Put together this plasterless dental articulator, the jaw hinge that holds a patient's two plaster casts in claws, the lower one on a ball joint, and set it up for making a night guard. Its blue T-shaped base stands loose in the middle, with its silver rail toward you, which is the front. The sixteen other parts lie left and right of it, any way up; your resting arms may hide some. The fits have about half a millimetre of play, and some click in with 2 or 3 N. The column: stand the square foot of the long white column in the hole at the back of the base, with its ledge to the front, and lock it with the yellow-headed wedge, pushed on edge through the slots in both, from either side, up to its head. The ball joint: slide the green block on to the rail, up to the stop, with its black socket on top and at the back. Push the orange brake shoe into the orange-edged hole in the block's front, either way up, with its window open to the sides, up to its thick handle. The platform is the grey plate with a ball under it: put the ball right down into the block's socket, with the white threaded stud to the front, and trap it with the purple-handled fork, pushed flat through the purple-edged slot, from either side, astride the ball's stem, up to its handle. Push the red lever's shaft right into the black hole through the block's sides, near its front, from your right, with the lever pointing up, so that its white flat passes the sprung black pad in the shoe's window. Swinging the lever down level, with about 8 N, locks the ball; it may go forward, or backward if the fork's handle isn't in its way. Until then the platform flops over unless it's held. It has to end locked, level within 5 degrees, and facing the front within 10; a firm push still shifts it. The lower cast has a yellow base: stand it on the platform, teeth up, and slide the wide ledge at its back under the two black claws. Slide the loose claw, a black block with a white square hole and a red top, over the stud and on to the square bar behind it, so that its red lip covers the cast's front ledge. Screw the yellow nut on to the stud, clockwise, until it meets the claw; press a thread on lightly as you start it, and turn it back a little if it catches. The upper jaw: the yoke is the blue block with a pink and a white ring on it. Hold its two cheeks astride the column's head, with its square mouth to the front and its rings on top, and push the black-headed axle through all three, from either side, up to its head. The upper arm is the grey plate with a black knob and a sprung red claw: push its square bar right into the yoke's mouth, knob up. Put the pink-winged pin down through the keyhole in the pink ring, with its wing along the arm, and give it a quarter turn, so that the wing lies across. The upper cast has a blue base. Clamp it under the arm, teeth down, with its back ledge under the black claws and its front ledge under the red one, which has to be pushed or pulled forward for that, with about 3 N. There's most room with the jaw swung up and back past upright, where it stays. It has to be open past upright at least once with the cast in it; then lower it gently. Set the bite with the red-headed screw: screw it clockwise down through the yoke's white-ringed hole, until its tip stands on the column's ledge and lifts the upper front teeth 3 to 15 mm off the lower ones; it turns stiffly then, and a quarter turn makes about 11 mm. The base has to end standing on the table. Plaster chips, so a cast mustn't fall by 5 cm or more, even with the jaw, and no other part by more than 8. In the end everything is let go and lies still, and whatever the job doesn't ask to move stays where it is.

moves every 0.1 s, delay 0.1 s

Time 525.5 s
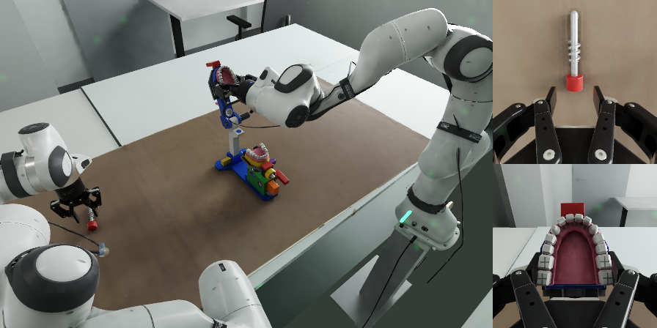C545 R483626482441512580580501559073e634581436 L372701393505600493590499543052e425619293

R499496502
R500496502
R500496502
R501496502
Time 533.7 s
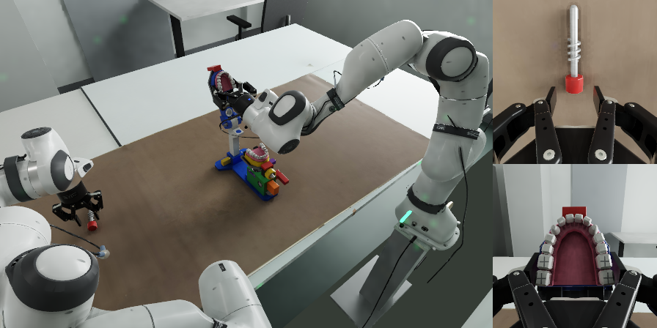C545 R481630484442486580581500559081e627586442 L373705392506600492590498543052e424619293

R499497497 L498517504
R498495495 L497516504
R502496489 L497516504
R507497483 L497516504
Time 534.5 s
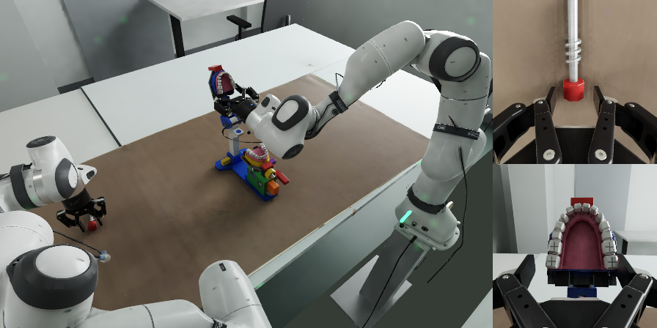C545 R482632479440487579580500561087e627585440 L374711391506599491590498543052e424620293

R549496486501503500500 L496505506
R553495492501504500500 L497505506
R553494496496503497500 L498503505
R548494498492503495500 L498501503
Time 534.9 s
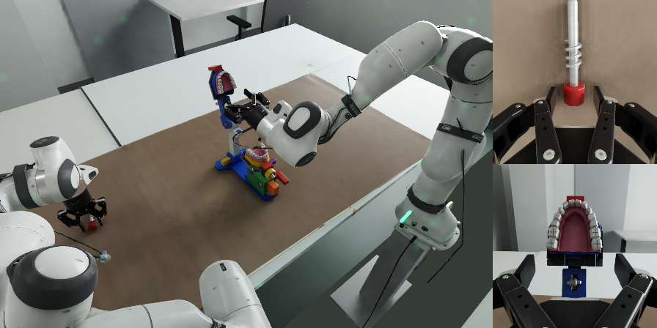C545 R491634473440488579580500561087e634581432 L373713392504599491591500542052e423621293

R542491500491503495500 L497498502
R533489501494503497500 L497497501
R528491501494503497500 L498497500
R524495502493503497500 L500498499
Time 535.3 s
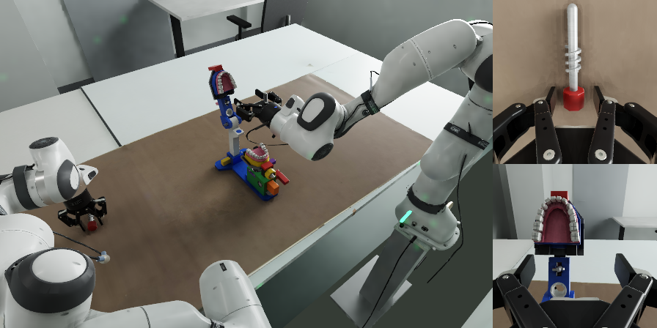C545 R500634471439497580580501561087e644577420 L373713393505600493591499542052e422623293

R521497503493503497500 L501499498
R520495503494503496500 L501499498
R520494502495503496500 L501500498
R519493501495503495500 L501500498
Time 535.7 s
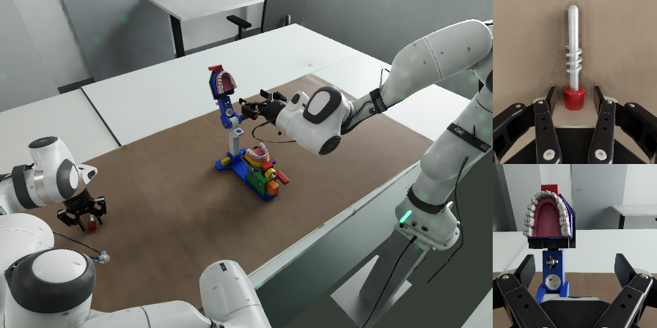C545 R504635472440505580580503560087e648576415 L373713393505600492591499542052e422623293

R519493500495502496500
R516492499497502497500
R513492498499502498500
R511493498500502498500
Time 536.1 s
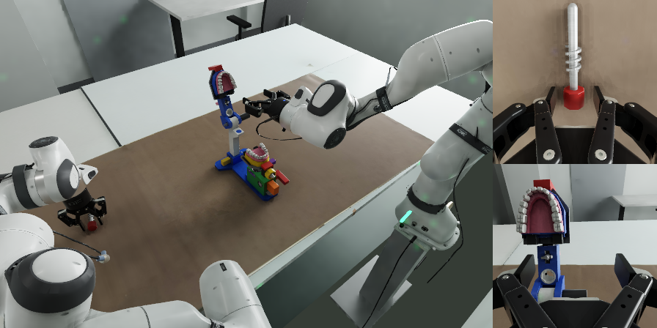C545 R507635472440510579580504560087e651576412 L373713393505600492591499542052e422623293

R509494498500502498500
R508494498500502498500
R508493499500502498500
R507493498
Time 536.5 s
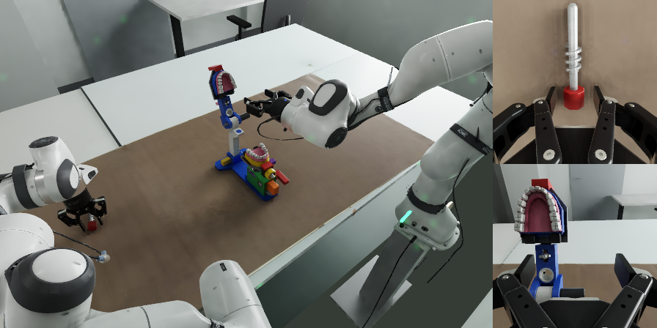C545 R508635472441511580580504559087e652576411 L373713393505600492591499542052e422623293

R505494498
R504497498
hold
hold
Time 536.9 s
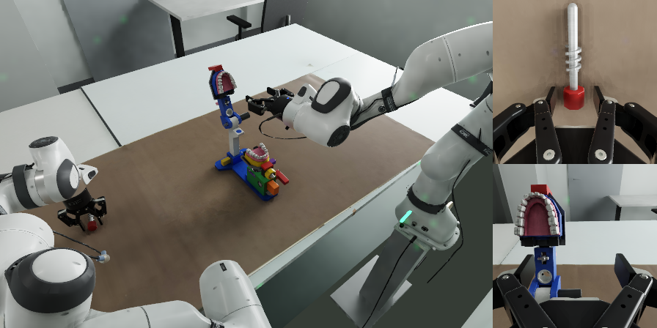C545 R509632472441511580581503559087e654576409 L373713393505600492591499542052e422623293

R499502501
R498502501
R497501501
R497501500
R497501500
R497501500
R497501500
R497501500
R508502501493500496500 L500499499500500500460
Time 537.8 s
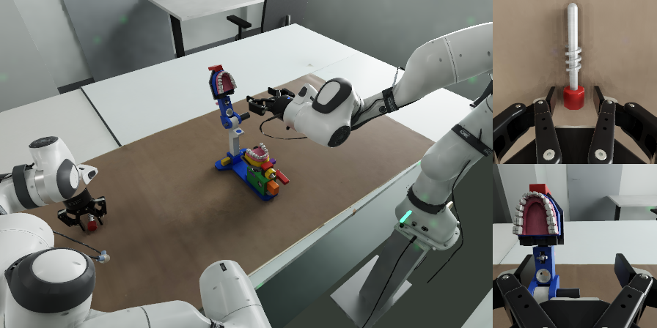C545 R510633472442511580581503559087e655576408 L373713393505600492591499542052e422623293

R519503502486501492500 L500499499500500500460
R526499503483501490500 L500499499500500500460
R530491503483501491500 L500499499500500500466
R532491503484501492500 L500500499500500500474
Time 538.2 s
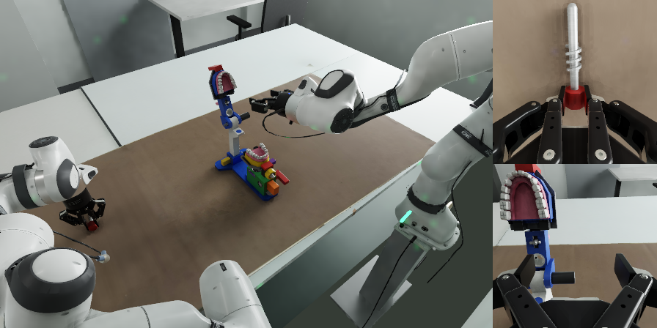C545 R513636473444530578582504557087e657576407 L373713393505600492591499542026e422623293

R533496502485501492500 L500500499500500500474
R532500503484501491500 L500500499500500500474
R530503504484501490500
R528504506483501489500
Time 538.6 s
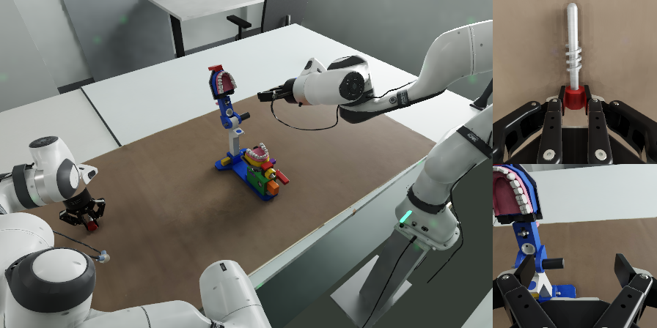C545 R520634474449549570583507555087e665576406 L373712393505600492591499542026e422623293

R527505507482502488500
R527506509480503486500
R524504509480503486500
R520502510479503485460
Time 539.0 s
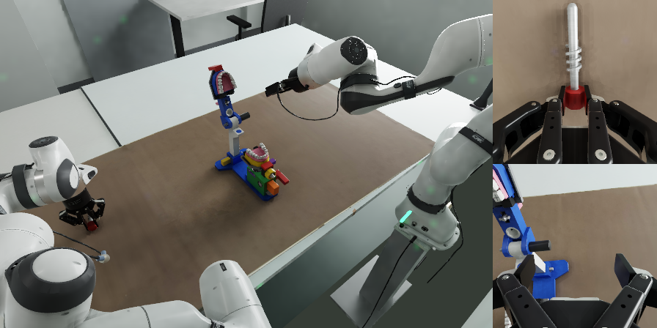C545 R528635476457569558585509552087e669576410 L373712392505600492591499542026e423623293

R516503511479503485460
R510504512478503484460
R505506514478503483474
R500507515478503483489 L501495501
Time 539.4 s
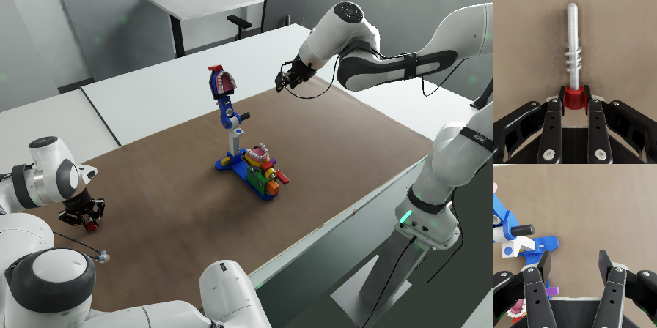C545 R535634479469586541587509548052e669575415 L373712392505600492591499542026e423623293

R497507516478503483500 L501490501
R496507516478503482500 L501478501
R495506517478504482500 L502466501
R494504518478504484500 L502470500
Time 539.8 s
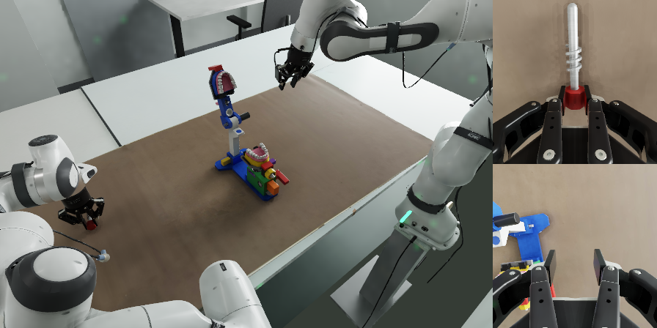C545 R537635483484597521590505544045e658575423 L372710392504600492591500542026e423621293

R493503519478504486500 L501479500
R493503520479503496500 L500489500
R493502521481503506500 L502496502
R495502521482503513500 L501498502
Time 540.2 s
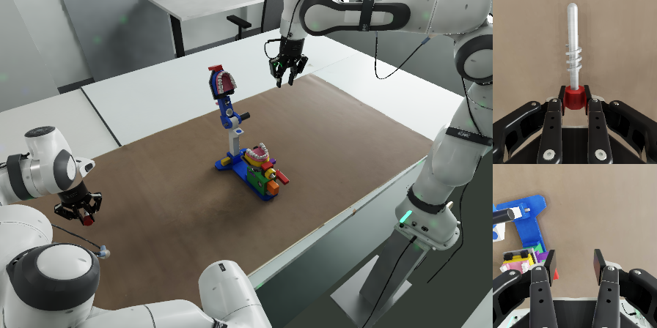C545 R535636488492600499591508540045e646577432 L373704392503600491591501542026e425618293

R499500518483504516500 L500499503
R498500516483504518500 L500499503
R497503513483504518500 L500500503
R496506511483504518500 L501501503
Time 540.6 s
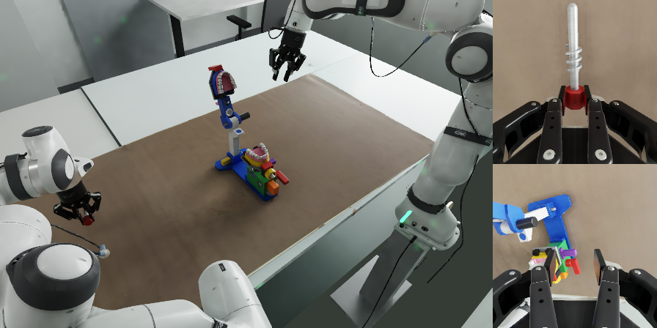C545 R532634494473594480589532534045e645578435 L373703392504600491591500542026e425618293

R494507510483504518500 L501501503
R491507509482504517500 L501502503
R489508509482504517500 L501502503
R484508509482503517500 L500502502
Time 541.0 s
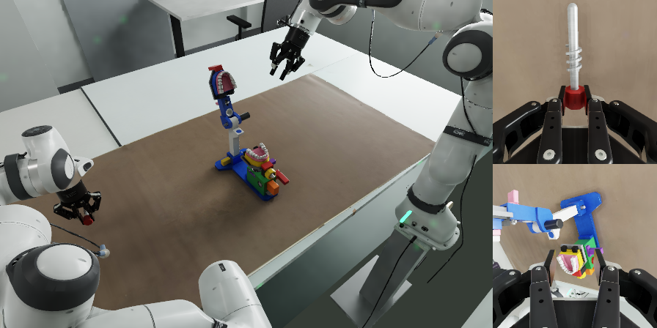C545 R529633497453581466580556522045e646578438 L373703392504600491591500542026e425619293

R481509509482503517500 L500501502
R478509507481502517500
R476509506481502517500
R473509503480501516500
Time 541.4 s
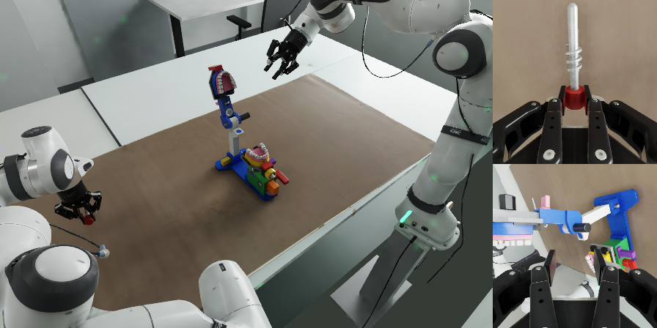C545 R522632500436562455566574508045e644580442 L373704393505600492591498542026e424619293

R472508501480500516500
R468506499480499517500
R465505498480499517500
R460503497479498517500
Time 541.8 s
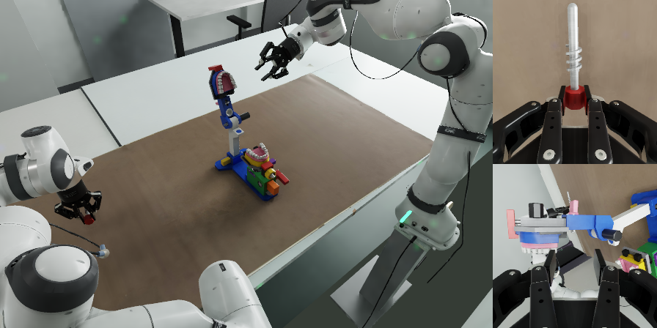C545 R514633501425541448552585493045e639582447 L373704393505600492591498542026e424619293

R457503495479497517500
R454503494481497516500
R456503494484497514500
R463502494487497511500
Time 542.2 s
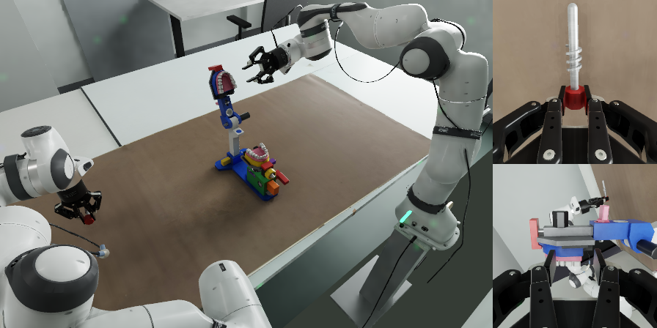C545 R501633501419516443535591475045e631588453 L373704393505600492591498542026e424619293

R469500494492496507500
R475499494495496504500
R480498494497497502500
R483498495497497501500
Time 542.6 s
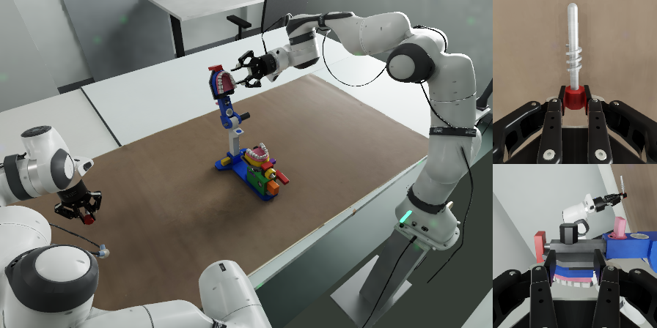C545 R490634499419503442526591468045e625594458 L373704393505600492591498542026e424619293

R485500495497498500500
R486502495497498499500
R486504495497499498500
R485504495496499498500
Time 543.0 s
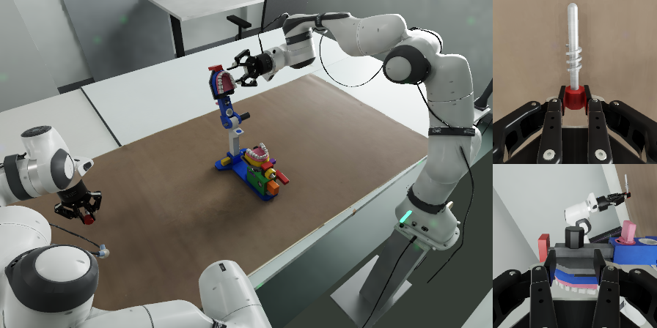C545 R487632499419502441525592469045e623596459 L373704393505600492591499542026e424619293

R485504494496499498500
R487504494496498498500
R490504495496498498500
R492504497496498498500
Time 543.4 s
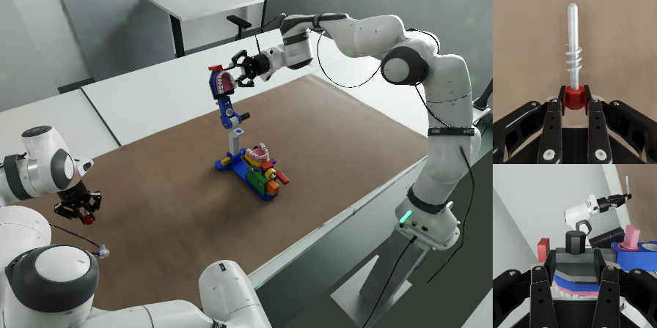C545 R484632498419502441525592470045e622597460 L373704393505600492591499542026e424619293

R494504497496499497500
R495504497495499497500
R495503497495499497500
R496503497496499498500
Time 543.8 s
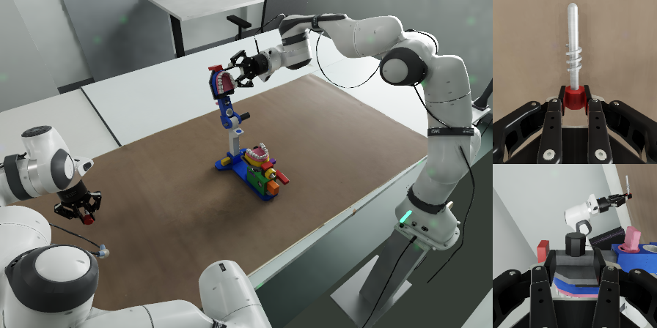C545 R483633498419502441525591468045e621598460 L373704393505600492591499542026e424619293

R497502499
hold
hold
hold
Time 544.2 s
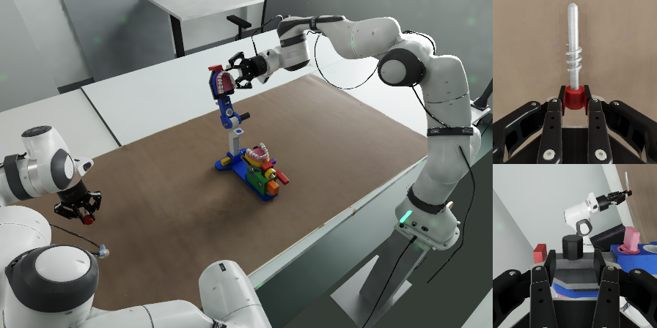C545 R482634497420502440527590466045e620599460 L373704393505600492591499542026e424619293

R502498501
R502499500
hold
hold
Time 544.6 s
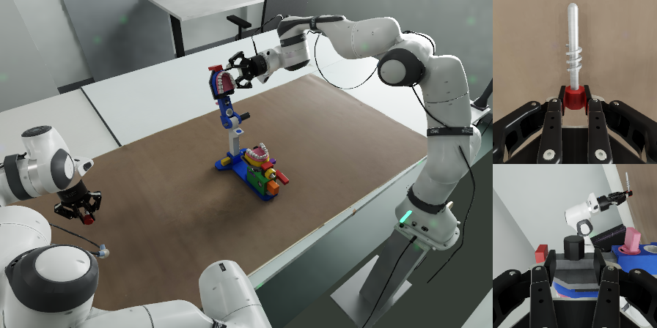C545 R482633498420501440527590466045e620599461 L373704393505600492591499542026e424619293

R501500498
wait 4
R495500494
R489500489501500501500
R489500489
R486500489
R485500490
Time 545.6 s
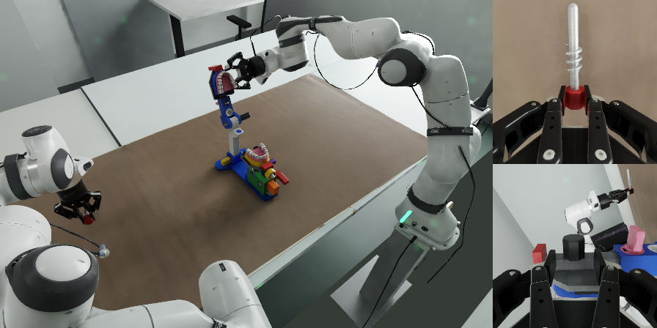C545 R480633495420501440527590466045e620599460 L373704393505600492591499542026e424619293

R484500491
R486500493
R486501494
R487501495
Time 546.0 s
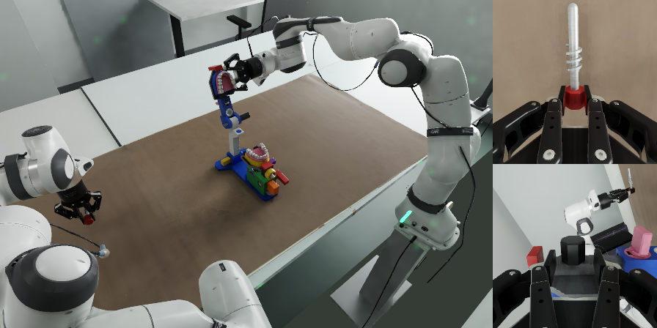C545 R478633492420501440527590466045e619599459 L373704393505600492591499542026e424619293

R488501497
R487501496
R486501495
R486501495
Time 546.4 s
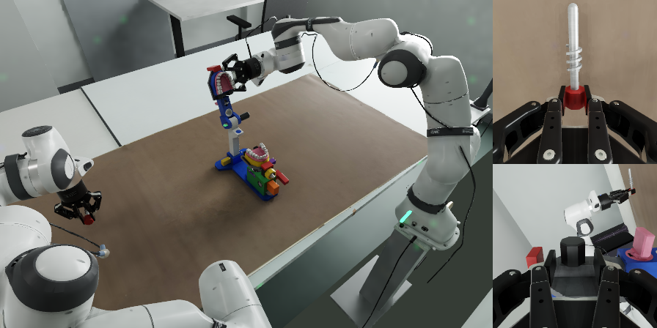C545 R476633491420501440527590466045e618599459 L373704393505600492591499542026e424619293

R488501496
R490501498
R492501499
R492501500
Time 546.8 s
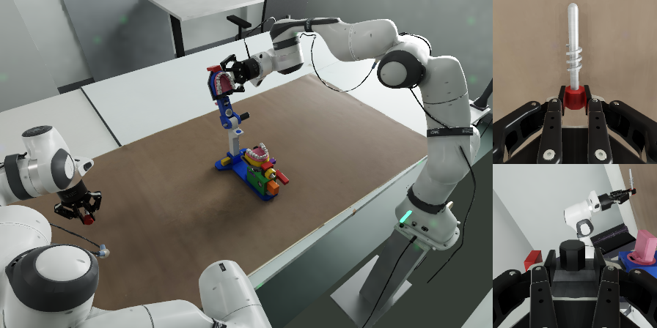C545 R475633490420501440527590466045e618599459 L373704393505600492591499542026e424619293

R493501500
R493501500
R495502500
R498502501
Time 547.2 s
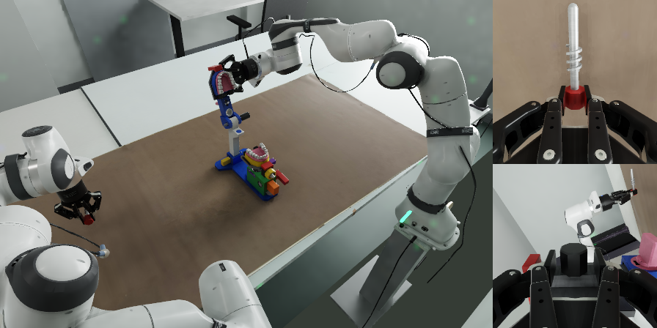C545 R473633489420501440526590466045e617600459 L373704393505600492591499542026e424619293

R500501502
R501500502
R502500502
hold
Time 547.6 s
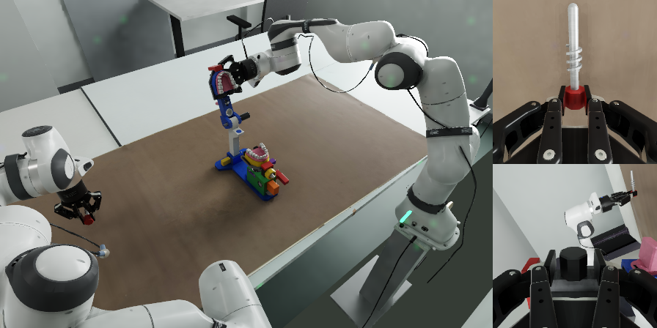C545 R473633490420501440526590466045e616601459 L373704393505600492591499542026e424619293

hold
R501500498
R501500498
R501500498
hold
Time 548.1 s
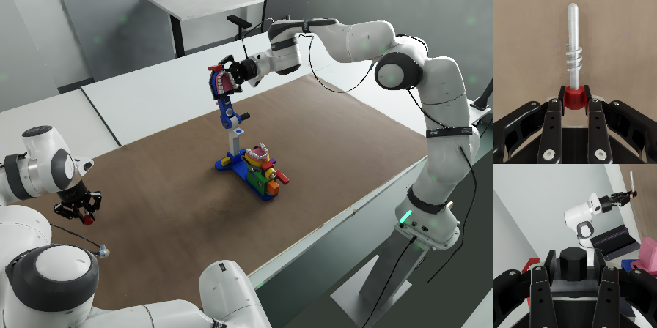C545 R473633490420501440526591467045e616601459 L373704393505600492591499542026e424619293

hold
hold
R502500500500499501460
R502500500500499501460
R502500500500499501460
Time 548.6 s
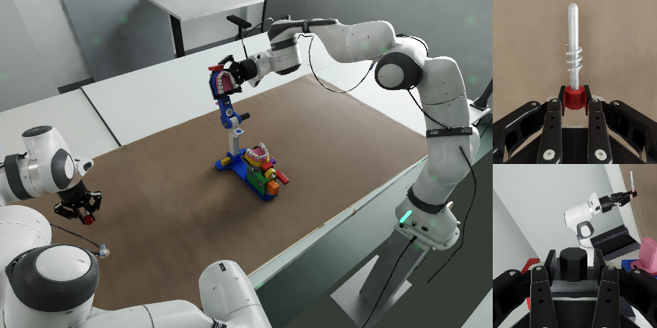C545 R473633490420501440526591467038e616601459 L373704393505600492591499542026e424619293

R501500499500500500470
R501501499500500500471
R501501499500500500471
hold
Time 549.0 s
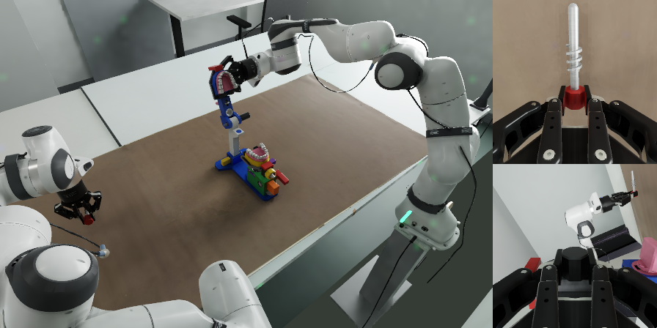C545 R473633490420501440525591467029e616601459 L373704393505600492591499542026e424619293

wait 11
R503498497502500502490
R505496494505500503490
R510490488510500507490
R513486483515500511490
R517483479519500513490
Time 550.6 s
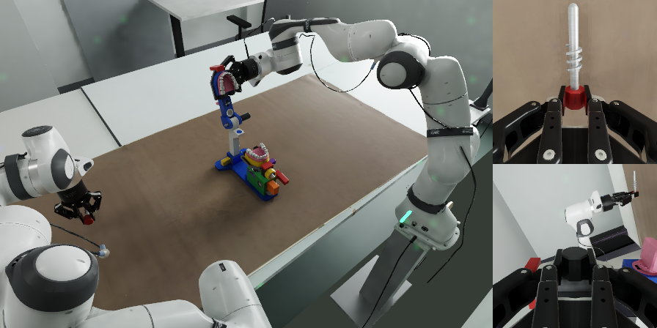C545 R474631488420500440521594472029e618599458 L373704393505600492591499542026e424619293

R519483477521501514490
R519485476521501514490 L509489506503498494490
R519487476520502514490 L517477512505496487490
R514492483515502510490 L517476512505495487490
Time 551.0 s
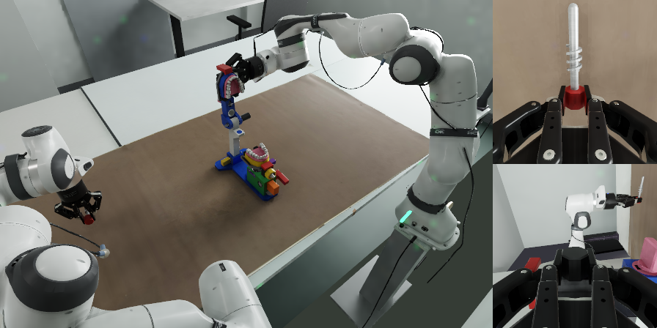C545 R479626481421500439506599491029e623593453 L374703393506600493590497543026e424619293

R513494484514502509490 L520470514505491485490
R512495483514502509490 L525467518504487484490
R510496486512502507490 L524472517503488485490
R510497485512503508490 L526471519502488485490
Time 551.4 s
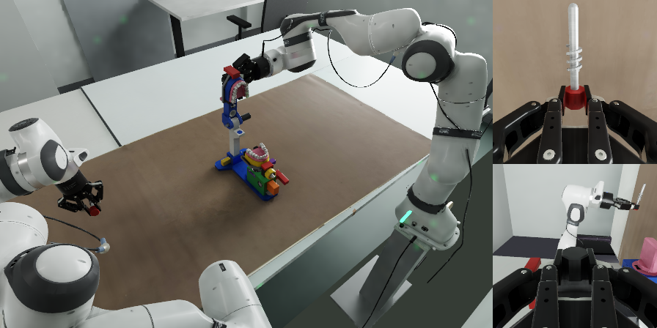C545 R484624475421500438494600507029e628588449 L380696397518598498585485550026e425619293

R510498485513503508490 L529470521502487485490
R510499485513503508490 L531469522502487484490
R510500484513503508490 L533467523502487484490
R510501485512503508490 L533466523501487484490
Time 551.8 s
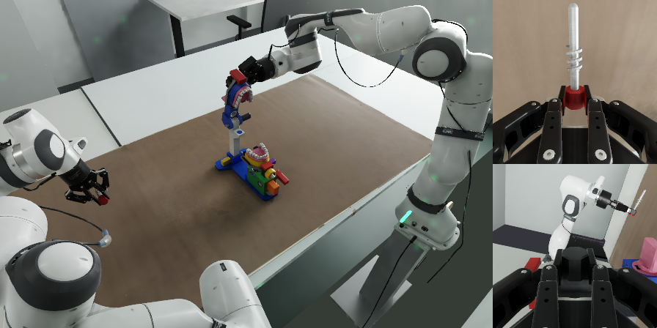C545 R488623470421500439484597520029e632585445 L388688402529596503575475561026e425618295

R510501485512503508490 L534465524501488484490
R507501490509503505490 L525473517501491487490
R506502490509503504490 L525472517500492487490
R507503489510503505490 L528470518500491487490
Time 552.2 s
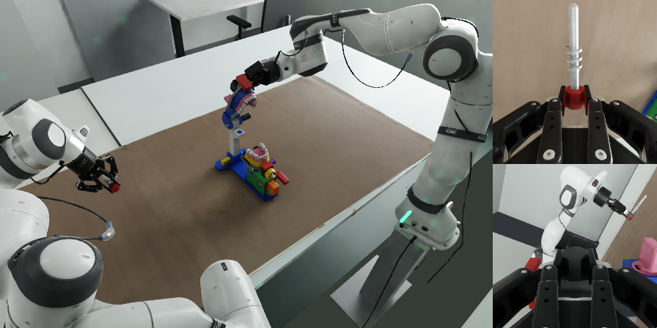C545 R492624465421500439475592531029e636582442 L397681408539592508565467569026e425617297

R508504488511503506490 L532466521500490485490
R506503491508503504490 L525472516500493488490
R506504491508502504490 L525472516500494488490
R506504490509502505490 L527470517499493487490
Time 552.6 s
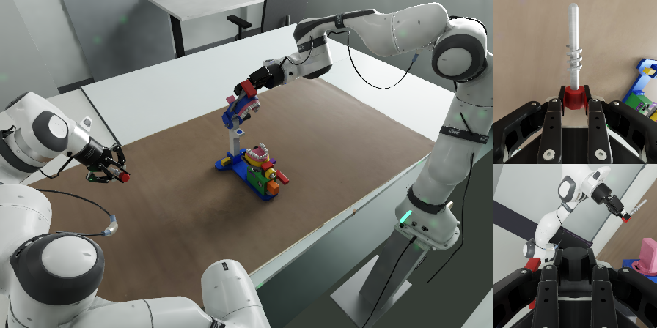C545 R495625461421500439469586541029e639580439 L405674413546588511554462575026e425617298

R507505489510503507490 L532466520499491486490
R505504492507503504490 L524471515499494489490
R505505491508503504490 L525470516499494489490
R506506490509503505490 L527468517499493488490
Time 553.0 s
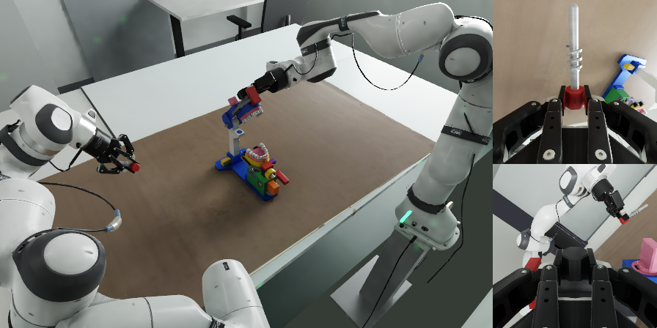C545 R497626457421500439462578550029e641579436 L414668418553583514545458579026e425616300

R506506490509503506490 L529466519499492487490
R504505493507503504490 L523471516500494489490
R503504494506502503490 L520474515500495490490
R502503495505502502490 L517476514501495490490
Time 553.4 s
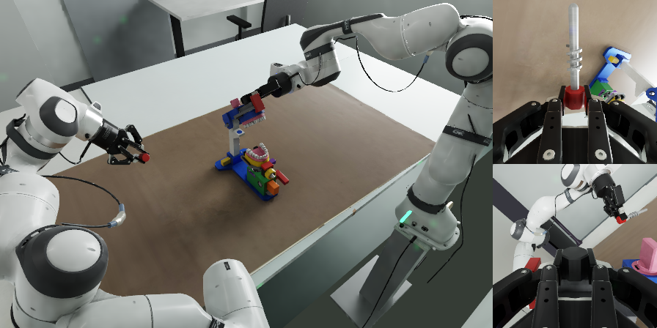C545 R500629453421500439456569558029e644578434 L422662423559579516535457583026e426616301

R501503497504503501490 L516477513501496491490
R500502498503503501490 L514478512501496492490
R499501499502503500490 L512480511501497492490
R498500500501503500490 L510481509501497493490
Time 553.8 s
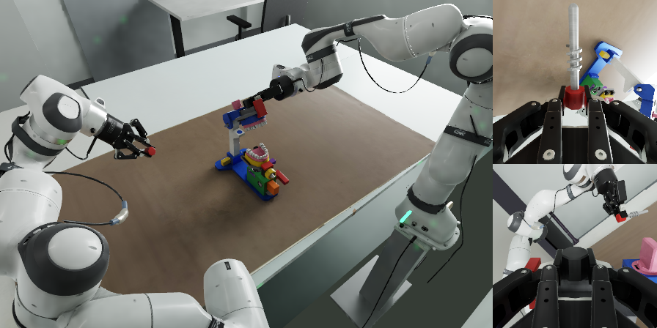C545 R502630451420500439453563562029e645578433 L427658426563576517529456585026e426615302

R498500500501502499490 L509483508501498493490
R498499500501502499490 L508483508501498494490
R497499501501502499490 L508483508501498494490
R497499501 L508482508502498494490
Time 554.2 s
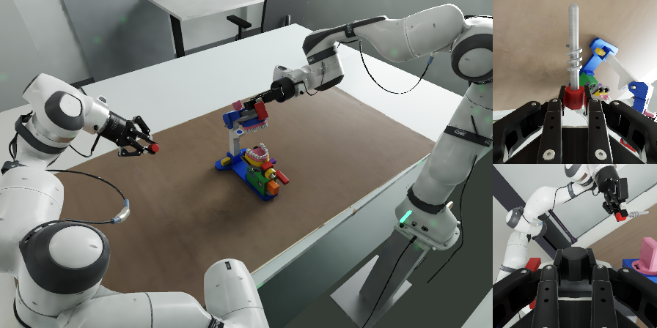C545 R503631450420500439452560564029e645577433 L429657427565574518527456586026e426615303

R497498502 L506484506502498495490
R496497502499503498490 L504486505502499495490
R496497503499503498490 L502488503502499496490e496506501
R495497503498503498490 L502489502502500496490
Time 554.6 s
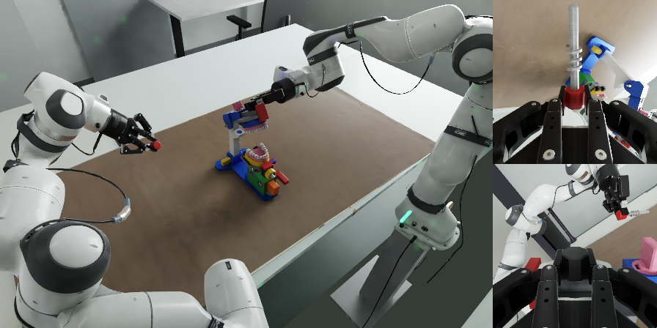C545 R503632449421501439451558565029e646577432 L431655428565573519524456586026e426615304

R495496504498503498490 L502489502502500496490
R495496504498502497490 L502489502502500496490
R496496503498502497490 L501490502502500496490
R497496503498501498490 L500492502501500496490
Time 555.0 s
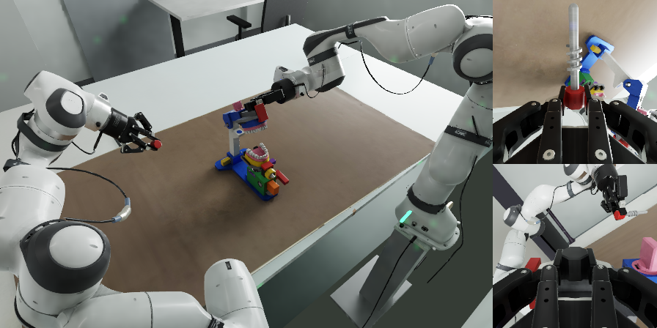C545 R503632449420501440452558566029e646577432 L431654429566573519524455586026e426615304

R497496503 L499495501501500496490
R498497503 L500497500501501497490
R498498503
R498498502 L502500500
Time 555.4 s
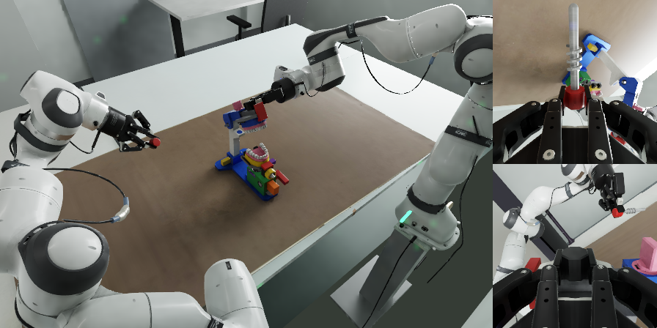C545 R502631450419501441453560565029e646577432 L431652429567571521522454586026e426616303

R499498502
R499499502
R499499501
hold
